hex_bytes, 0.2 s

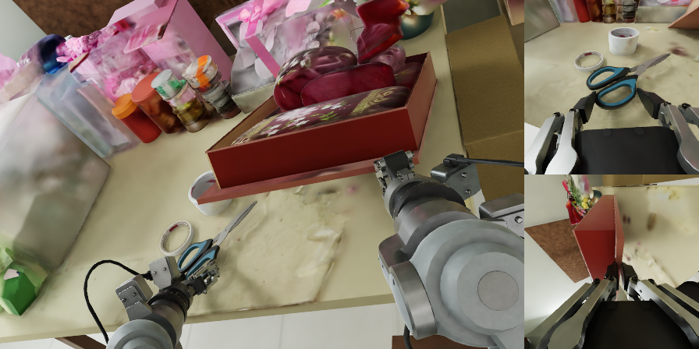R -99 487 460, -29 41 86, -13 88 -46, 9. L -530 676 539, -12 58 81, 99 0 15, 71. Camera 705, -36 63 69, 87 50 0

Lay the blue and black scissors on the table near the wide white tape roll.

800800800800800800FFF7C27F382F81D7FD7E6991
